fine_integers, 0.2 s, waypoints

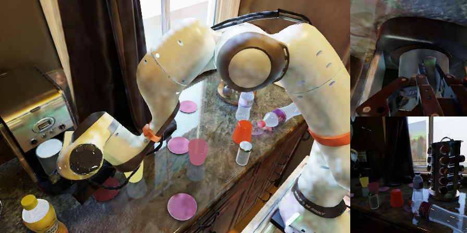R 606 485 87, 70 5 -72, -18 98 -11, 17. Camera -7 548 749, 55 -50 -66, -67 -74 0
60577,48476,8732,-2633,23549,-386,1726

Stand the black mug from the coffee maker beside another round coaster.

52821,45693,12179,-455,23820,-1551,0
